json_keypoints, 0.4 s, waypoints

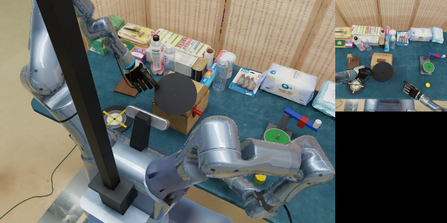R 288 -131 134, 66 48 58, 47 34 -82, 31, tips -18 96 117, -36 120 140, -40 79 99, -55 78 85, -68 79 71. L 337 101 222, -5 -94 -33, 58 24 -78, 5, tips -8 100 108, 11 107 141, 17 79 86, 33 80 75, 51 81 70. Camera -310 -278 963, 58 31 -76, 47 -88 0
{"right": {"points": [209.5, -188.9, 64.8, 276.4, -139.4, 155.0, 300.3, -122.2, 113.5], "thumb": [-18.0, 95.8, 117.3], "index": [-35.6, 120.1, 140.3], "middle": [-39.8, 78.6, 98.6], "ring": [-54.6, 77.7, 84.6], "little": [-68.2, 79.1, 70.6]}, "left": {"points": [343.5, 214.3, 261.4, 344.3, 104.4, 211.8, 329.6, 98.3, 231.3], "thumb": [-7.8, 100.5, 107.6], "index": [11.0, 107.4, 141.5], "middle": [16.7, 79.3, 86.5], "ring": [32.8, 80.2, 75.1], "little": [51.2, 80.8, 70.4]}}

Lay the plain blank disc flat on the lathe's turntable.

{"right": {"points": [210.7, -187.8, 66.4, 277.6, -138.3, 156.3, 300.9, -121.3, 116.0], "thumb": [-17.7, 96.3, 116.4], "index": [-35.6, 119.9, 140.2], "middle": [-39.7, 78.5, 98.5]}, "left": {"points": [320.3, 106.6, 249.4, 342.1, -3.1, 204.7, 332.4, -9.7, 220.9], "index": [11.0, 107.3, 141.4]}}
